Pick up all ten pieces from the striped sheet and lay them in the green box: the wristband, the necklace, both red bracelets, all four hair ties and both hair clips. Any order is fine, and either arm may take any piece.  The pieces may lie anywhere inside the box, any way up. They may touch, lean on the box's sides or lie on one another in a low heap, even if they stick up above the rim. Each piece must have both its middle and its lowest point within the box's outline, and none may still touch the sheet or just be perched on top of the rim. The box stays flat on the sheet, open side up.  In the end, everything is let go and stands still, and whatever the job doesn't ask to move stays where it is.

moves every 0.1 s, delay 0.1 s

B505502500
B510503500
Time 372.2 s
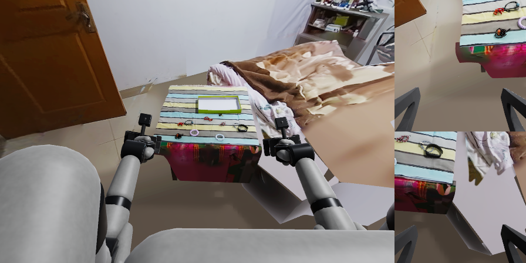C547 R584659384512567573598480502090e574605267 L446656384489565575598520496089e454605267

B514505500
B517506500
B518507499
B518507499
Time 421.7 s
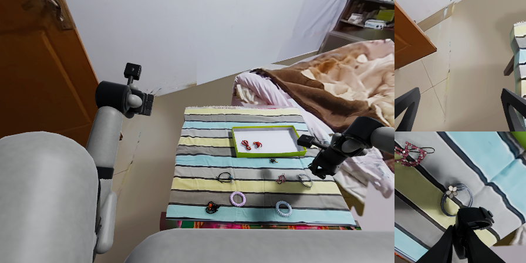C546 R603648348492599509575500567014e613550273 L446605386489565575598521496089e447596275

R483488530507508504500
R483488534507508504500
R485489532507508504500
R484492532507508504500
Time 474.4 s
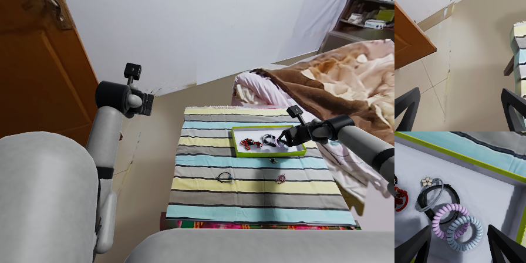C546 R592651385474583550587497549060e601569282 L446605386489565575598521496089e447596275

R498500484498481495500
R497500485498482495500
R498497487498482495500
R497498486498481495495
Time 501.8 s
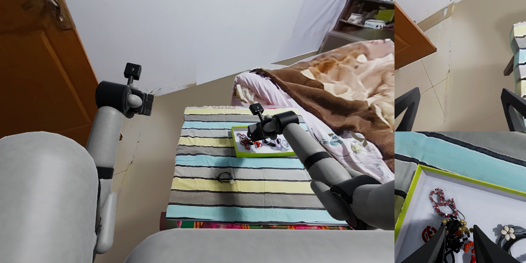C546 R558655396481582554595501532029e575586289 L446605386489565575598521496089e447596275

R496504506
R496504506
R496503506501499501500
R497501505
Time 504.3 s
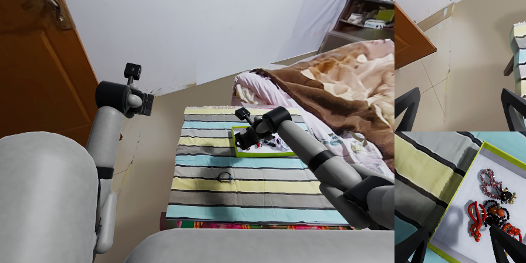C546 R545652380479591537583497556068e581583287 L446605386489565575598521496089e447596275

R489499474491487491500
R488500474491487492500
R488499475492487492500
R489500475492487491500
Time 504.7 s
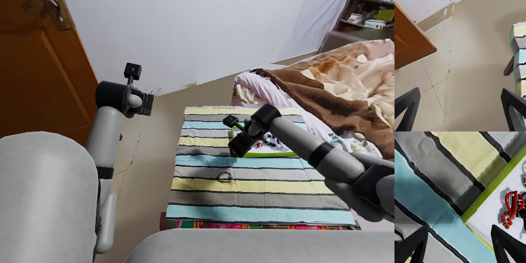C546 R537652367485597519568496573068e583576291 L446605386489565575598521496089e447596275

R488500475492487492500
R487500476492487492500
R488501477492487492500
R488501480493489493500
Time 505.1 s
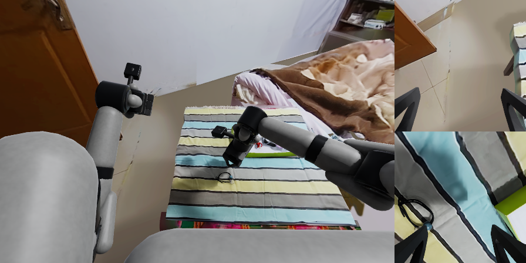C546 R532653355493600505552499585068e581570295 L446605386489565575598521496089e447596275

R491499488495493495500
R493501490497496497500e493492507
R495504490498497498500
R495505490499498498500
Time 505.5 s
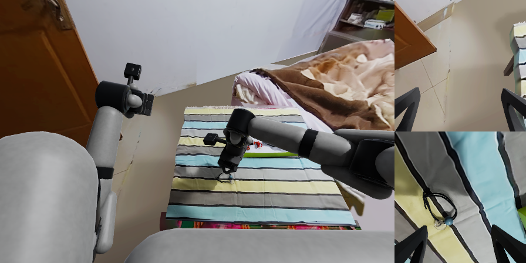C546 R529654350496600500547502588068e579567297 L446605386489565575598521496089e447596275

R496504493
R496503493500499498500
R495503493
R494504492499498499500
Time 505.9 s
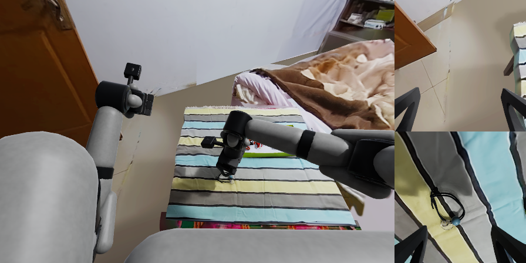C546 R528654349498600501546500589068e578567297 L446605386489565575598521496089e447596275

R495504492e497497503
R496503493499499499500
R499502499
R500499504
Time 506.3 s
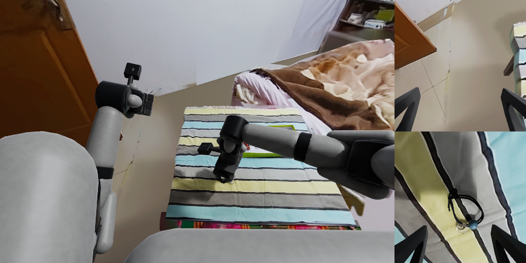C546 R526656345499600498545503589068e578568297 L446605386489565575598521496089e447596275

R501500502
R501501502
R501501502
R501501502
R501501502
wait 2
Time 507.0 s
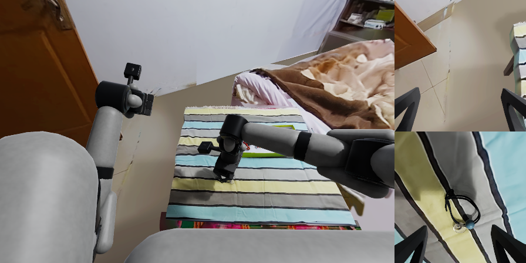C546 R526656346499600499545502589068e577567298 L446605386489565575598521496089e447596275

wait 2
R500503500
R500506501
R500508501
R500509500
R499509499
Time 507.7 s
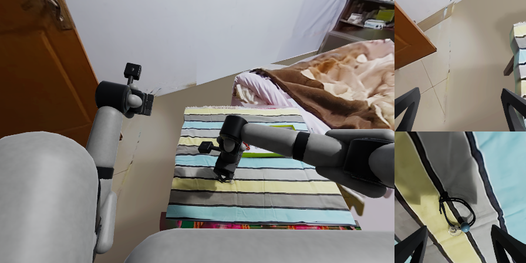C546 R527657348500600500545500590068e576568298 L446605386489565575598521496089e447596275

R499509498499499500500
R498507497e497498502
R498508496e497498502
R499508498
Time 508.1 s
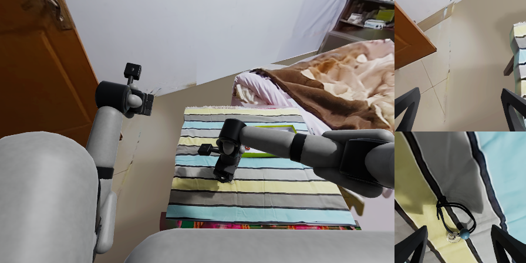C546 R526661346500600498544501590068e575568298 L446605386489565575598521496089e447596275

R499505501
R499506499
R499508499
R500509499
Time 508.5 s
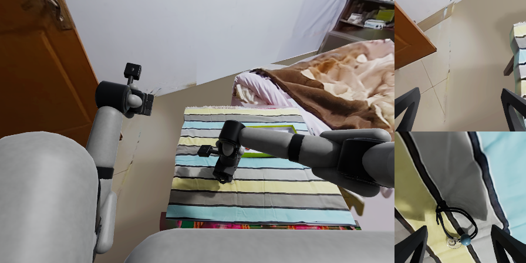C546 R526662348500600500544500590068e574568298 L446605386489565575598521496089e447596275

R499509498
R498507497
R499505497
R499504498
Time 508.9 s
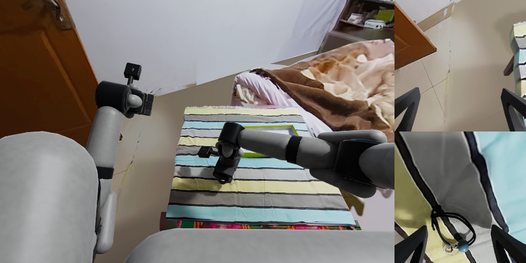C546 R526664348500600500544500590068e573569298 L446605386489565575598521496089e447596275

R500504497
R499504497
R499504497
R499504497
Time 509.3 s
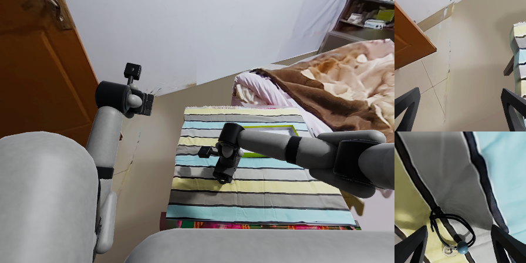C546 R527665348500600500544500590068e573569298 L446605386489565575598521496089e447596275

R499504497
R499504497
R499504497
R499504497
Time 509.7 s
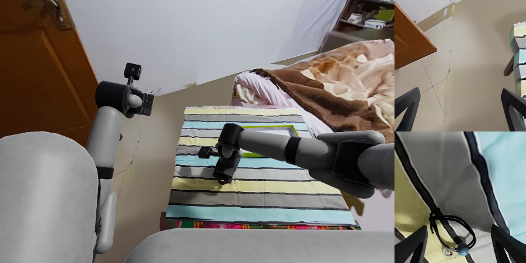C546 R526665348500600500544500590068e573569298 L446605386489565575598521496089e447596275

R499504497
R500500500500500500500
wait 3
R500501499500500500460
R500501499500500500460
R500501499500500500460
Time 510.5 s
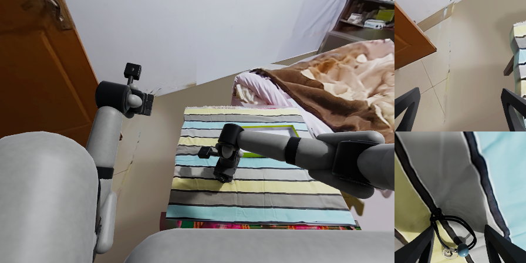C546 R527665348500600500544500590033e573569298 L446605386489565575598521496089e447596275

R501501499500500500467
R501501499499500500482
R501502498499500500494
R501502498499501500495
